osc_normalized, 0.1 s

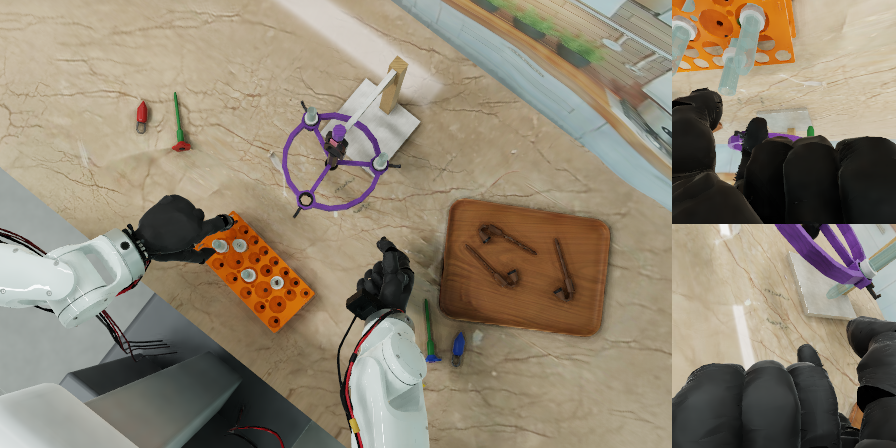R 475 -132 102, 70 71 -1, -4 6 100, 30, tips -31 -114 188, -12 -157 201, -24 -119 109, -11 -114 98, 0 -120 88. L 313 87 146, 9 -46 -88, 98 21 -2, 26, tips -42 134 200, -32 162 194, -32 128 106, -16 126 95, -5 130 83. Camera 352 -123 1292, 9 6 -99, 61 -79 0

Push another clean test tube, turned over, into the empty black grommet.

[0.000, 0.000, 0.000, 0.000, 0.000, 0.000, 0.31, 0.000, 0.000, 0.000, 0.000, 0.000, 0.000, 0.000, 0.000, 0.000, 0.000, 0.000, 0.000, 0.000, 0.000, 0.000, -0.004, 0.011, -0.018, -0.005, -0.010, 0.011, 0.38, 0.000, 0.000, 0.000, 0.000, 0.000, 0.000, 0.000, 0.000, 0.000, 0.000, 0.000, 0.000, 0.000, 0.000, 0.000]
